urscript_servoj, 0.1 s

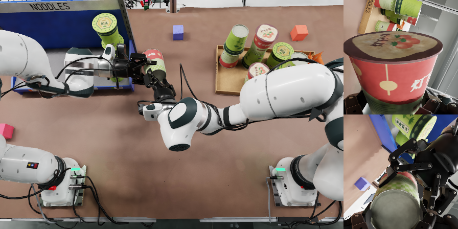R joints 49 20 27 -117 -107 116 2, 370 86 268, 93 26 -27, 2 68 73, 75. L joints -8 7 -18 -141 -105 108 40, 385 88 264, -5 -99 -9, 32 -10 94, 81. Camera -91 13 1034, 35 1 -94, 0 -100 -1
servoj([0.8492, 0.3469, 0.4671, -2.0470, -1.8721, 2.0215, 0.0405]) # right
rq_move(43) # right
servoj([-0.1463, 0.1296, -0.3151, -2.4600, -1.8306, 1.8833, 0.7039]) # left
rq_move(26) # left

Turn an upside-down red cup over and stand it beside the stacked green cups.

servoj([0.8505, 0.3485, 0.4681, -2.0406, -1.8689, 2.0203, 0.0353]) # right
rq_move(0) # right
servoj([-0.1449, 0.1310, -0.3135, -2.4609, -1.8210, 1.8780, 0.7127]) # left
rq_move(140) # left
